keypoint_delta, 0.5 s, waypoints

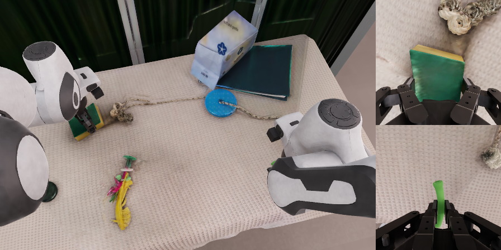R 254 772 256, 0 100 0, 93 0 37, 11. L -318 832 445, 1 100 0, 62 0 -78, 67. Camera 851, 0 89 46, 100 0 0

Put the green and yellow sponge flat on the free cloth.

R515554503512499504491499496 L500500500475500531525500469
